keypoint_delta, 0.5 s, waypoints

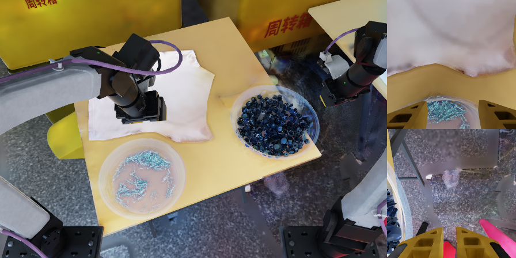R 379 653 491, -6 97 22, 95 -1 32, 7. L -101 610 402, 23 95 22, 97 -23 -3, 41. Camera 716, 1 86 52, 100 -1 0

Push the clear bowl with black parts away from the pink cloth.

R488528497498498501489499499 L569506553484501528473493521
